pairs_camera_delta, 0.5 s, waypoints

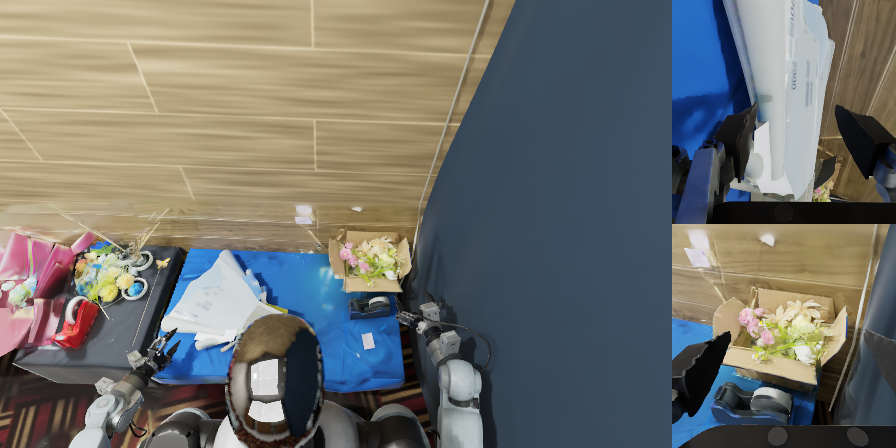R 232 217 1090, -27 -60 76, 96 -20 18, 92. L -545 385 1180, 25 -43 87, 6 -88 -46, 58. Camera 1286, 3 -62 -79

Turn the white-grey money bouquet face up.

L: position x=-6 y=+11 z=+6 rotation rx=-1.9 ry=+1.5 rz=-4.0 grip=-1
